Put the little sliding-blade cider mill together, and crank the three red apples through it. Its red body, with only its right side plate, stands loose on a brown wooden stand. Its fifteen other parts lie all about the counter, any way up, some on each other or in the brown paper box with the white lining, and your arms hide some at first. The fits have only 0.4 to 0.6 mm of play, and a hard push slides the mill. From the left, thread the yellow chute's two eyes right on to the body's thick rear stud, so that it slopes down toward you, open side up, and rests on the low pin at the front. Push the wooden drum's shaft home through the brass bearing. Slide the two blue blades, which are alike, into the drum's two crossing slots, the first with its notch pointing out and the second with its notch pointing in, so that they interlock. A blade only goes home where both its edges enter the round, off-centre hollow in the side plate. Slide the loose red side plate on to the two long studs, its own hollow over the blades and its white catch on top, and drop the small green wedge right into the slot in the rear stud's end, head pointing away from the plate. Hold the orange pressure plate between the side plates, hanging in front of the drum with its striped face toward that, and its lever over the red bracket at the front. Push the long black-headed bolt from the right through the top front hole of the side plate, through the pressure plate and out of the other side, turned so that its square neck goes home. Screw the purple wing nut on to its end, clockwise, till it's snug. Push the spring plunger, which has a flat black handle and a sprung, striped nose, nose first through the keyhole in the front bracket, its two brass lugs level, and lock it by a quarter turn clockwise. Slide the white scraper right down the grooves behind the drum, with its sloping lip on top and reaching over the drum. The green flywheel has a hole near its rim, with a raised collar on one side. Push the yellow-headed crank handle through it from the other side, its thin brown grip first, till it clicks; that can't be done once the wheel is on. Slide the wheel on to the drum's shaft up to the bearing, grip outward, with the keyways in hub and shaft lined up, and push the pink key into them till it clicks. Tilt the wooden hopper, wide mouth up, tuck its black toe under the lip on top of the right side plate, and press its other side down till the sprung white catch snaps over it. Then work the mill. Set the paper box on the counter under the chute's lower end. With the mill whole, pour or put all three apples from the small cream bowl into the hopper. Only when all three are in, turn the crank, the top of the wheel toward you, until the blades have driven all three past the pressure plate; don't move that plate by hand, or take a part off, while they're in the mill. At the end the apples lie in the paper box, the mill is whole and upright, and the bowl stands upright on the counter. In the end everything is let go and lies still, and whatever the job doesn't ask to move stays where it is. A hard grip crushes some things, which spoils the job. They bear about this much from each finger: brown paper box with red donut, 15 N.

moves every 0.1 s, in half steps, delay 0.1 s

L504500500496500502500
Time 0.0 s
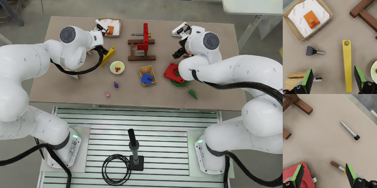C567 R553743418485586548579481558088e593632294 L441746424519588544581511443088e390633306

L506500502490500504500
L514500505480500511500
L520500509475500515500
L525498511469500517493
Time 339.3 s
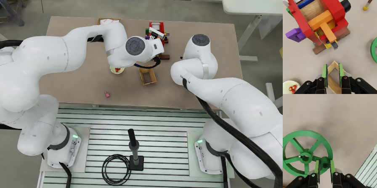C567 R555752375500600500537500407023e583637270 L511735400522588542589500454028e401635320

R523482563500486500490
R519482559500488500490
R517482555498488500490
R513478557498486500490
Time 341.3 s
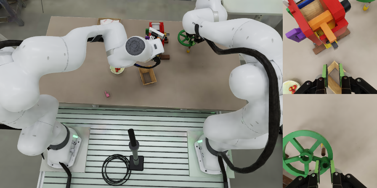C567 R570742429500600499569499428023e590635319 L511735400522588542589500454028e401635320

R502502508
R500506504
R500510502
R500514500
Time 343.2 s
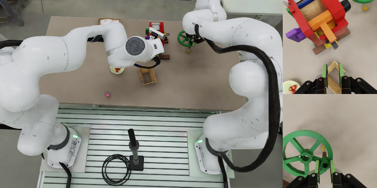C567 R570746431500600499570499428023e591636322 L511735400522588542589500454028e401635320

R500512502
R500510502
R500504502
R500502504
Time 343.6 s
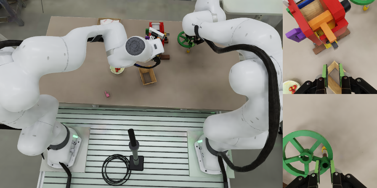C567 R570748431500600499570499428023e591637322 L511735400522588542589500454028e401635320

R498502502
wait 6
R500500502
hold
hold
hold
R500510500
R500518500
R500528500
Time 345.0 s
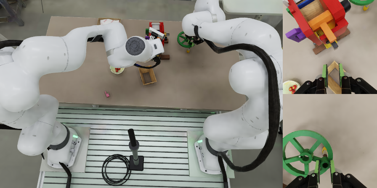C567 R570749431500600499570499428023e591637323 L511735400522588542589500454028e401635320

R500530500
R500518500
R502516500
R502516500
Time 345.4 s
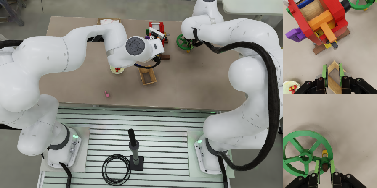C567 R570754431500600499570499428023e592638326 L511735400522588542589500454028e401635320

R500520500
R500514502
R500510500
R500512500
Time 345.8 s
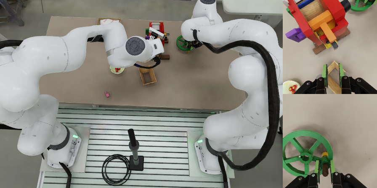C567 R570757431500600499570499428023e592638327 L511735400522588542589500454028e401635320

R500516500
R500514500
R500508500
hold
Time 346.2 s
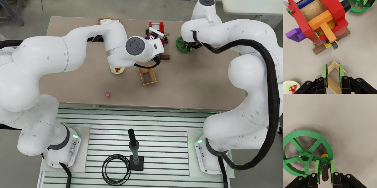C567 R570760431500600499570499428023e592639328 L511735400522588542589500454028e401635320

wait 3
R500498500
R500496500
R500480500
R500466500
R500460496
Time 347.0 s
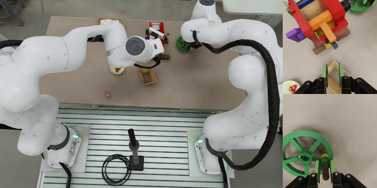C567 R570758432500600500570500428023e592639328 L511735400522588542589500454028e401635320

R500464496
R500482496
R500492498
hold
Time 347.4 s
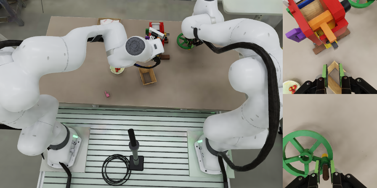C567 R570753431500600499570499428023e592637325 L511735400522588542589500454028e401635320

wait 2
R496494500502498504490
R494492500504496508490
R490484500511490516490
R488480501515484523490
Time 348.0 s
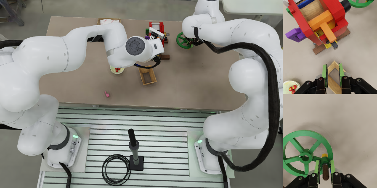C567 R569751432495600503572506431023e591637322 L511735400522588542589500454028e401635320

R486476501519484527490
R484478499519482527490
R482482499519482529490
R482482501517482529490
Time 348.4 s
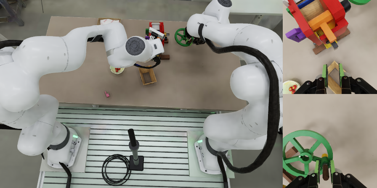C567 R566747432474596514577529443023e591635316 L511735400522588542589500454028e401635320

R486482503517482527490
R482482503519482527490
R480486501519482529490
R484486501517482529490
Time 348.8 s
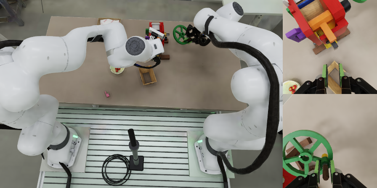C567 R563744433456587521576548457023e591634314 L511735400522588542589500454028e401635320

R484488501517482529490
R482488503519482529490
R482492503519482529490
R484492503517482527490
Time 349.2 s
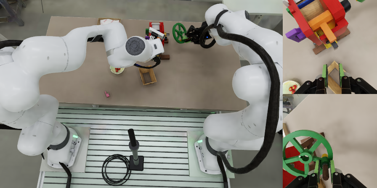C567 R559741433437573524569568474023e593635316 L511735400522588542589500454028e401635320

R484492505517482527490
R482492507519482529490
R482496505519482529490
R486498505519482529490
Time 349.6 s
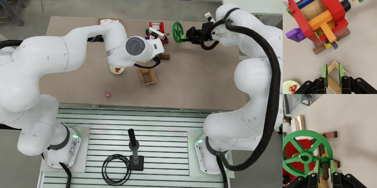C567 R556740434419553523554584495023e597637323 L511735400522588542589500454028e401635320

R484498505517482527490
R484498505517482527490
R484500503517482527490
R486502503519482529490
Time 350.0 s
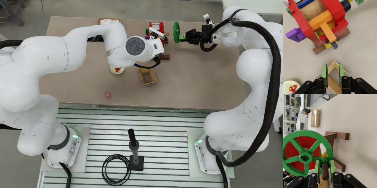C567 R553740434409536518539592511023e601641331 L511735400522588542589500454028e401635320

R486506505519482529490
R486506505517482529490
R484506505517482527490
R484506503517482527490
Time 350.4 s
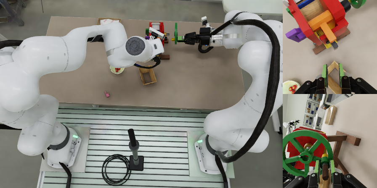C567 R550742435402515509517595527023e607649343 L511735400522588542589500454028e401635320

R482504503513486519490
R484502503507490512490
R484496499504494506490
R488496499504496504490
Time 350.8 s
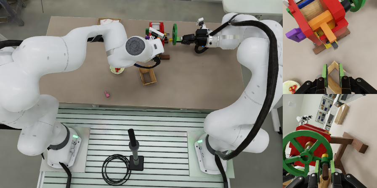C567 R546744435400502501502593535023e611656351 L511735400522588542589500454028e401635320

R488502499
R486498501
R484494501
R488496501
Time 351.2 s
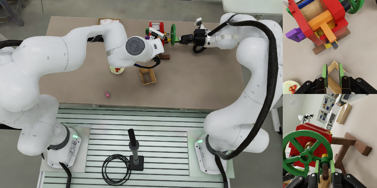C567 R544744435400501500501593537023e611657352 L511735400522588542589500454028e401635320

R496498500
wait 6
R500498500502500500490
R500498502506500502490
R500498502508500502490
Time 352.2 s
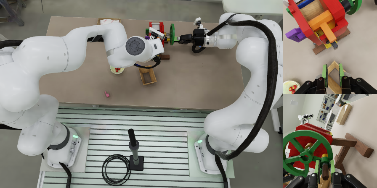C567 R543743435400501500501593538023e611657352 L511735400522588542589500454028e401635320

R500500504508500502490
R500502504508500500490
hold
hold
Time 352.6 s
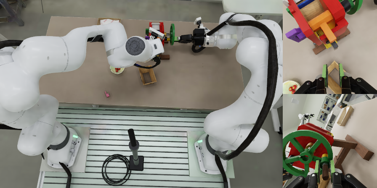C567 R543743436400500501501590543023e611657352 L511735400522588542589500454028e401635320

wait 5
R498500500
R494500500
R492500500
R488502501
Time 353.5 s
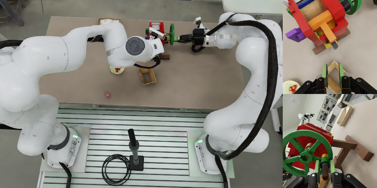C567 R542743436400501500501590543023e611657352 L511735400522588542589500454028e401635320

R488500501
R488500501
R490500500
R494500500
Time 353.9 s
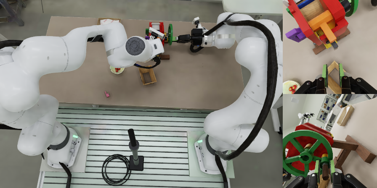C567 R540743436400501500501590543023e610657352 L511735400522588542589500454028e401635320

hold
hold
hold
hold
